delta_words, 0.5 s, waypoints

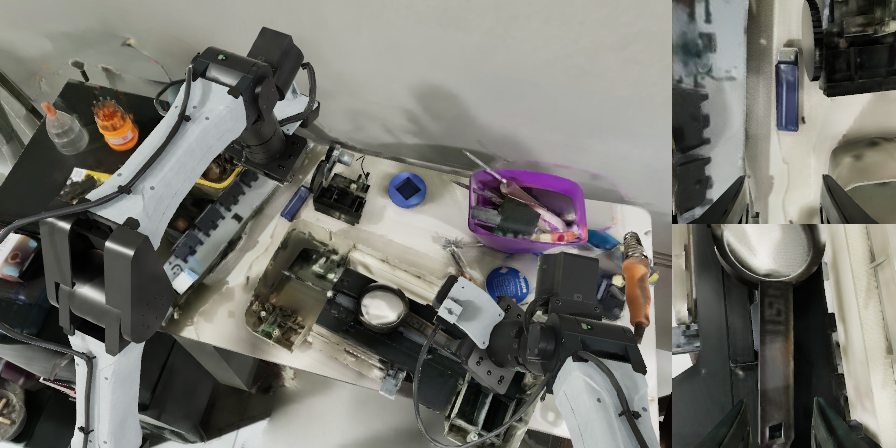R 165 703 189, -41 86 30, 55 -3 83, 32. L -87 676 439, 10 98 16, 87 -1 -49, 35. Camera 816, 0 89 46, 100 0 0

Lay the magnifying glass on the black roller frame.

R right 2 up 43 near 7 tipnear 1 tipleft 1 open 1 L down 3 tipaway 0 open 1
